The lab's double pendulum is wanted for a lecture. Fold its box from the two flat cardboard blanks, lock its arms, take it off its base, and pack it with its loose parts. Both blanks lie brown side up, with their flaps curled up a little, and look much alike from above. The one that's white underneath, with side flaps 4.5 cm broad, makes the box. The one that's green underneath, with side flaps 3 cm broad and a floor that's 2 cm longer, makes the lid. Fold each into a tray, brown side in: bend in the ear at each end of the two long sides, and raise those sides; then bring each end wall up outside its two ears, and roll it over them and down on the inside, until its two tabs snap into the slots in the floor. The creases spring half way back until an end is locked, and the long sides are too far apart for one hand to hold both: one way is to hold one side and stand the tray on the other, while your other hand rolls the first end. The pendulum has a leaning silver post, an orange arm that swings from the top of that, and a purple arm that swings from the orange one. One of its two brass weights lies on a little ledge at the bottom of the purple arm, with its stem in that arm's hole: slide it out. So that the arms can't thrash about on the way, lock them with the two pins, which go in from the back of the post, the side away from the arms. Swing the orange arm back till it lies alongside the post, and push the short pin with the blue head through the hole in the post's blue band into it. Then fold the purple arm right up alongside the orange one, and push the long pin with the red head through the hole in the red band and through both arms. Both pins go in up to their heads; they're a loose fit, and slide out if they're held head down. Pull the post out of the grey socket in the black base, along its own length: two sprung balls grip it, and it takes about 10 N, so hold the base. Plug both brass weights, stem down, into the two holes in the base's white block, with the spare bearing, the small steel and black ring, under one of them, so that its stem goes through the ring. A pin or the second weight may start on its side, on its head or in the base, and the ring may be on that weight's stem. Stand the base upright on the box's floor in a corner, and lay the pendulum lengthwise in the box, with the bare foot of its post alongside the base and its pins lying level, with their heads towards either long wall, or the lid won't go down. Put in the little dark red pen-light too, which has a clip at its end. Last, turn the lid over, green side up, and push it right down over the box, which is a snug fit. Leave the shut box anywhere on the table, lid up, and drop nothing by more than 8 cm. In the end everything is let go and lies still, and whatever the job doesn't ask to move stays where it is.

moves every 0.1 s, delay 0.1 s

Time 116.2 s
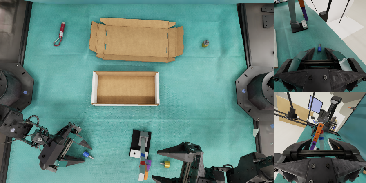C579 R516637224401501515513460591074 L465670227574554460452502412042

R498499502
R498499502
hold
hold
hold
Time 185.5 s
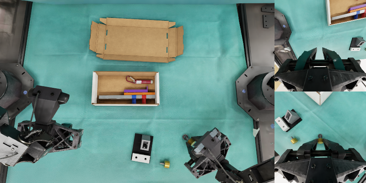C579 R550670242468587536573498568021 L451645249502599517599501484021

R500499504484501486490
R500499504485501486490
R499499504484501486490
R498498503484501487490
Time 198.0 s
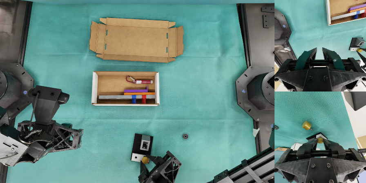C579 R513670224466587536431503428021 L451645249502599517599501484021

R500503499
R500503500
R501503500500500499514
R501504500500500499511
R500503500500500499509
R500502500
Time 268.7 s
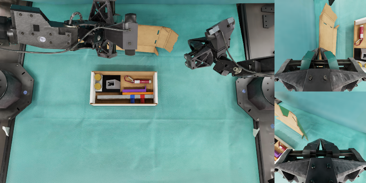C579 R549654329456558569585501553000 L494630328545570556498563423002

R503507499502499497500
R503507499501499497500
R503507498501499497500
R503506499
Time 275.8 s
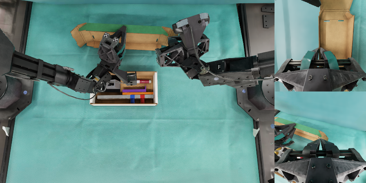C579 R528640326473560575594501533000 L495641331546501589500600499002

R498497522 L495506504
R499499523 L495506504
R497504515 L495506504
R494510507 L495506504
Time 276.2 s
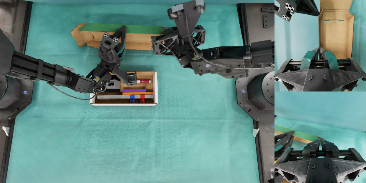C579 R528640333477561575596502528000 L495641331546501589500600499002

R491513501 L495506504
R490515500 L495506503
R492508500 L496505502
R494501500 L496506502
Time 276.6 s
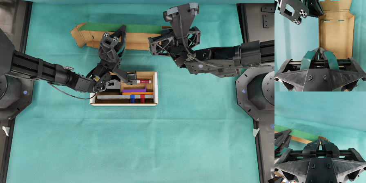C579 R526646334477561576596501528000 L495641331546501589500600499002

R498496487 L496506502
R501494474500498501500 L496505502
R513499470501493501500 L497505501
R525505473502489501500 L497505501
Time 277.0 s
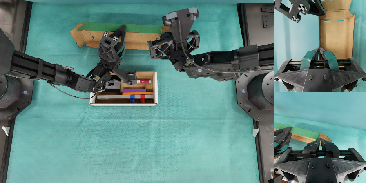C579 R527646328476561575595500530000 L495641331546501589500600499002

R531507482502488500500 L497505501
R534511485503487499500 L496506502
R533511485503486500500 L496505501
R531512486503487500500 L496505502
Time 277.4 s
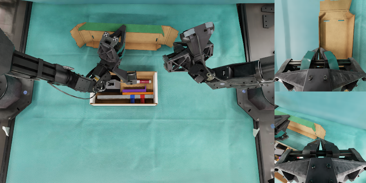C579 R537649323467559573591500541000 L495641331546501589500600499002

R522508490502490500500 L497505501
R516508499501493499500 L497505501
R513509506500496499500 L497505501
R513509511 L497505501
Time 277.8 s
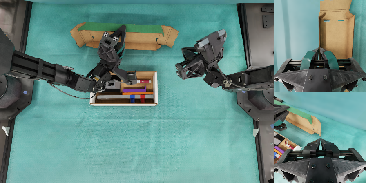C579 R544653320458558570585499552000 L495641331546501589500600499002

R512507512500499500500 L496505502
R511506509 L496506502
R509505507 L497506501
R508506506501499499500 L497505501
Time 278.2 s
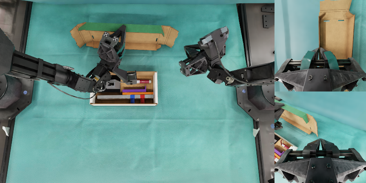C579 R546655324458558570585499553000 L495641331546501589500600499002

R508506507 L497505501
R510506508 L496506502
R509507506500499499500 L497505501
R507505503 L497505501
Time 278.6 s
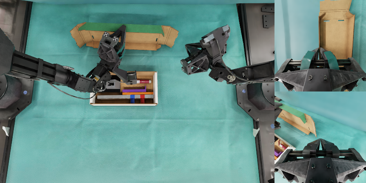C579 R547655326456557570584499553000 L495641331546501589500600499002

R505504501 L497505501
R505503501 L496506502
R505504501 L497505501
R506504501 L497505501
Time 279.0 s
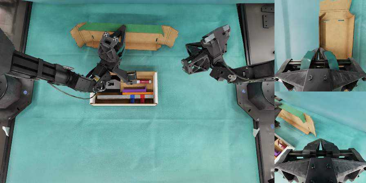C579 R548656326456557569584499554000 L495641331546501589500600499002

R504503500 L497505501
R503502500 L496505502
L497506501
L497505501
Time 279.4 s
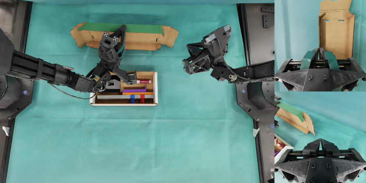C579 R549657326457558569584498554000 L495641331546501589500600499002

L496505502
L497505501
R493501511498502500500 L496506502
R487501523496503501500 L497505501
R480500532495504503500 L497505501
R477499534496504503500 L497505501
R477498521498501502500 L496506501
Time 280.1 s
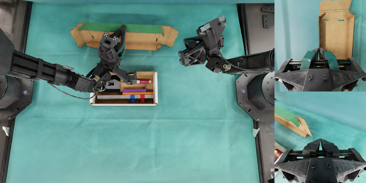C579 R545659335460561568587503549000 L495641331546501589500600499002

R479496509 L497505501
R483495496 L496505502
R486493489 L496505501
R486494486 L496505502
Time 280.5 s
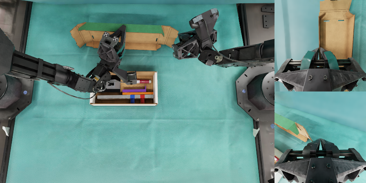C579 R542659337461562568588503548000 L495641331546501589500600499002

R485494487 L496505502
R480494494501497502500 L496506502
R476494498501496502500 L497505501
R480494500501497502500 L497505501
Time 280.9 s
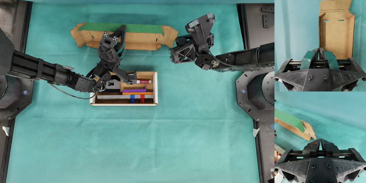C579 R538659334460562567587503549000 L495641332545501589500600499002

R480493501501496502500 L497506500
R480493502501495502500 L498505499
R480493502501495501500 L499505497
R484493503502497501500 L500505497
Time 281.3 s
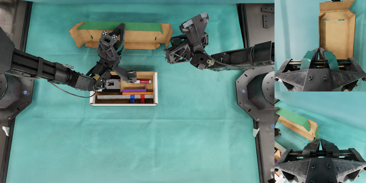C579 R533659333456562565585504553000 L494641333544501590500600499002

R486493503502496502500 L500505497
R486492502502495502500 L500504497
R485493499501493502500 L500505496
R484491499501493503500 L499505497
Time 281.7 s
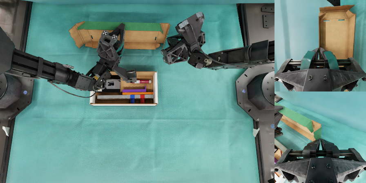C579 R531659333454562563582503557000 L494641333544501590500600499002

R486491499501494503500 L500504497
R489491500501497503500 L500505497
R491492500501498502500 L500505496
R491491500 L500504497
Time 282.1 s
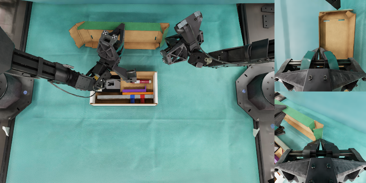C579 R529659333451562562580503560000 L494641333544501590500600499002

R492492501 L500505496
R492492501 L500505497
R493492501 L500504496
R495494500 L500506496
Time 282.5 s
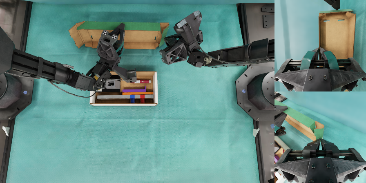C579 R528658333451562561580504560000 L494641333544501590500600499002

R497496500 L501505496
R498497500 L500504496
R498497500 L500505496
R499498500 L501504496
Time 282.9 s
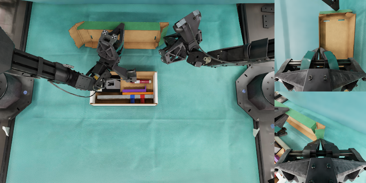C579 R527658333450561561579504561000 L494641333544501590500600499002

L501505495
L501504495
R500499500500500500526 L501504495
R499499500500500501526 L501505495
R500500500500500501518 L501505495
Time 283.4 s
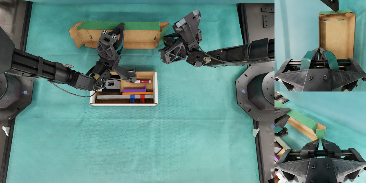C579 R527657333449560561579504561015 L494641333543501590500600499002

L501505494
R503503500 L501505495
R503503500 L501505495
R502502500 L501505495
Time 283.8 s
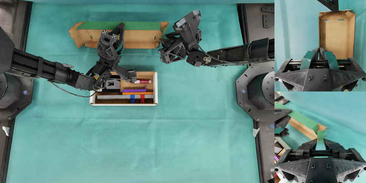C579 R526657333449560561579505561025 L494641333543501590500600499002

R502502494500496499500 L501505495
R500501488500492500500 L501505495
R493501488499491500500 L501505495
R487502491499491500500 L501505495
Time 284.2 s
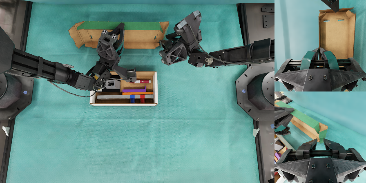C579 R526656331445559559576505565025 L494641333543501590500600499002

R489502494499494499500 L501504494
R489501500499503499500 L501505495
R489501503499509499500 L502505495
R492502503499508500500 L501505495
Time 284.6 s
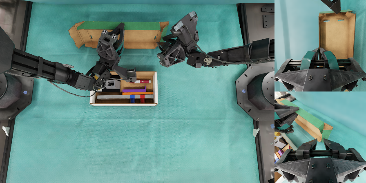C579 R523656330445560558575504566025 L494641333543501590500600499002

R493501502499511500500 L501505495
R495502502499516499500 L501505495
R495502503499520499500 L501505495
R496502503499522499500 L501505495
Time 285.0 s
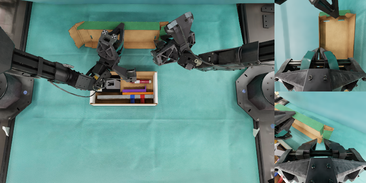C579 R521656331456560566585504553025 L494641333543501590500600499002

R498503503499522498500 L501505495
R499503504499522498500 L501505495
R500502505499521498500 L501505495
R500502505499521498500 L501504495
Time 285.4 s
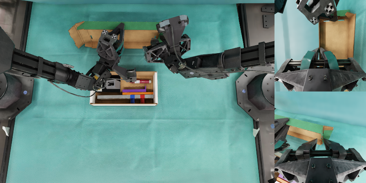C579 R521656333473561575595503532025 L494641333543501590500600499002

R501503505498521498500 L501505495
R503503505498521498500 L501505495
R503503505499514499500 L501505495
R501503502500506499500 L501505495
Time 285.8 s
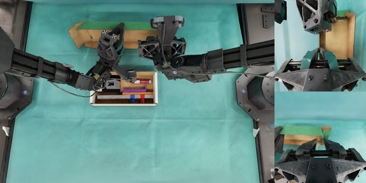C579 R522656334494562578600502506025 L494641333543501590500600499002

R500502502 L501505495
R500502502 L501505495
R500502502 L501504495
R500502501 L501505495
R500502501 L501505495
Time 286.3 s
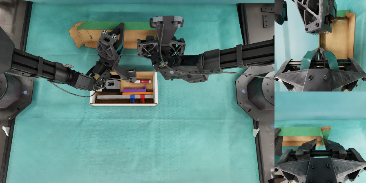C579 R522656334495562579600501505025 L494641333543501590500600499002

L501504495
L501505495
L501505495
L501505496
L501504495
R501503500499504500475 L501505495
R502506499499506500475 L501505495
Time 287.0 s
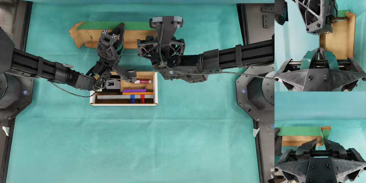C579 R522657335496562578600501504013 L494641333543501590500600499002

R502504498500505500487 L501505495
R500501497 L501504496
R500500497 L501505495
R501500497 L501504495
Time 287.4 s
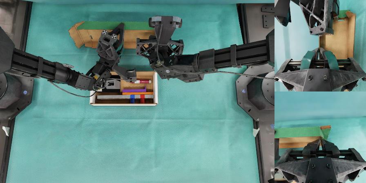C579 R523658335500562578600501500000 L494641333543501590500600499002

R501500497 L501504495
R500500496 L501505495
R501500497 L501505495
R501500497 L501505495
L501504495
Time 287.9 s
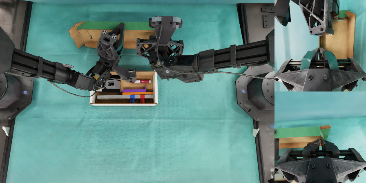C579 R523658335500562579600501499000 L494641333544501590500600499002

L501505495
L501505495
R500500499500500500526 L501505495
R499500499500499500526 L501505495
R500500501499500500518 L501504495
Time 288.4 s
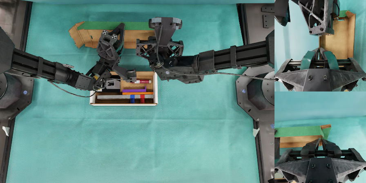C579 R523658334499562579600501500014 L494641333544501590500600499002

R502500503 L500505496
R501500502 L500505496
L500505496
L500505496
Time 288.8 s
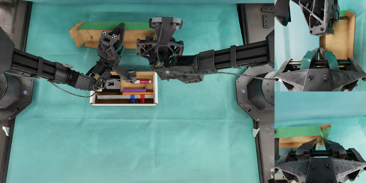C579 R523659334500562578600501499024 L494641333544501590500600499002

L500505495
L501505495
L500505496
L501504496
L500505497
L501504496
R499498494 L501504495
R499498488 L500504495
R498498484 L500505495
R498498483 L500505496
R498498485 L500505496
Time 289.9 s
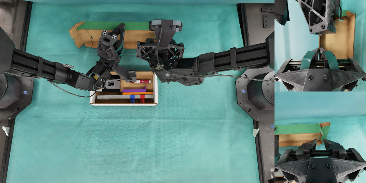C579 R523659331501562578600500500024 L494641333544501590500600499002

R497497488 L500505496
R498497489 L500505496
R498497489 L500505496
R496497489 L500505496
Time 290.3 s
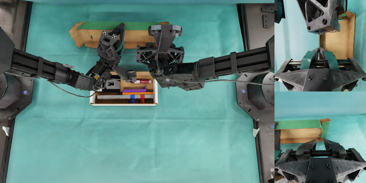C579 R523659328501562578600499499024 L494641333544501590500600499002

R497497492 L500505495
R496497494 L500504495
R497496496 L500504495
R497497496 L500504496
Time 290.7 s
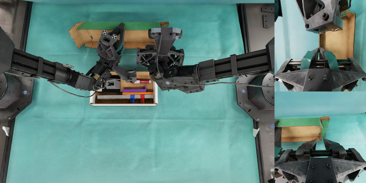C579 R523659327501562578600499500024 L494641333544501590500600499002

R497497496 L500505496
R497497496 L500505496
R496497497 L500505495
R497497499 L500504496
R498498499 L500505495
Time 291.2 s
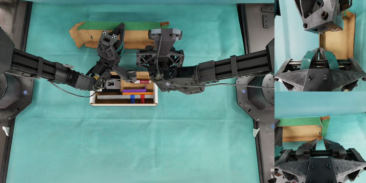C579 R523658326500562578600500500024 L494641333544501590500600499002

L500505495
L500504495
L501504495
L500505495
R506499499501493500475 L501504495
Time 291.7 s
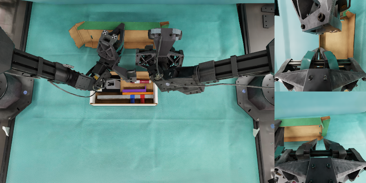C579 R522658326500562578600501499024 L494641333544501590500600499002

R511499499501486501475 L500505496
R515500498501481501488 L500505496
R517501498501480500500 L500506495
R517502497501479499500 L500505495
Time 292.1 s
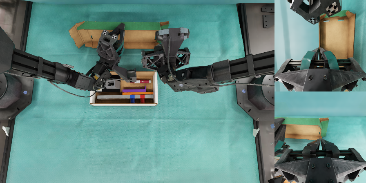C579 R525656325484561577598504518000 L494641333544501590500600499002

R518503498501479499500 L500505495
R519504498501479499500 L500504496
R520505500501480499500 L500505496
R518506508501482498500 L500505496
